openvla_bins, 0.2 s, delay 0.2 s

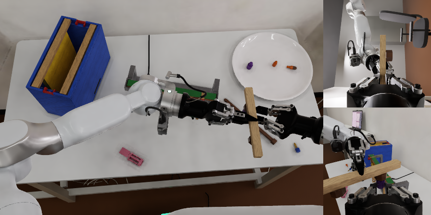R 237 12 849, -81 -24 54, 47 -80 37, 19. L 234 33 795, 97 21 -10, 0 41 91, 14. Camera 1081, 0 -40 -91

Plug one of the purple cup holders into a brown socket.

128 128 127 128 128 128 0 128 128 128 128 128 128 0
